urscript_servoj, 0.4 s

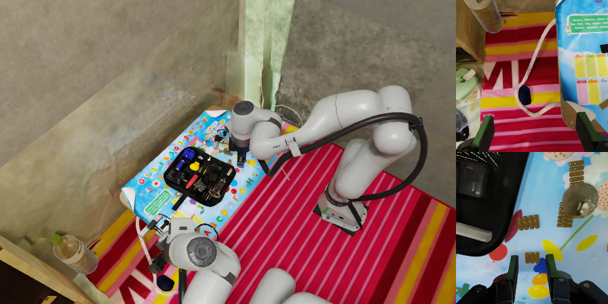R joints 13 -17 12 -140 5 123 -3, 395 -122 12, -1 0 -100, 46 -89 -1, 36. L joints 6 -63 5 -160 2 127 11, 352 371 165, 51 3 -86, 0 -100 -3, 91. Camera -11 515 1231, 33 -44 -84, -80 -60 0
servoj([0.2279, -0.3039, 0.2160, -2.4502, 0.0793, 2.1418, -0.0606]) # right
rq_move(155) # right
servoj([0.0984, -1.1042, 0.0903, -2.7872, 0.0403, 2.2186, 0.1843]) # left
rq_move(0) # left

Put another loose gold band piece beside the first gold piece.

servoj([0.2265, -0.2880, 0.2209, -2.4512, 0.0777, 2.1698, -0.0466]) # right
rq_move(154) # right
